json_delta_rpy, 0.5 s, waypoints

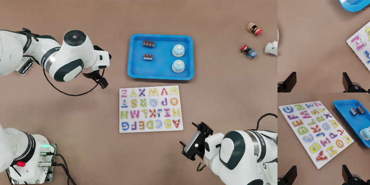R 63 -153 107, 58 35 -73, 77 -52 36, 90. L 299 252 102, -1 0 -100, -60 -80 0, 90. Camera -110 23 1043, 35 3 -93, 1 -100 -3

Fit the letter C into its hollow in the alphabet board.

{"done": true}
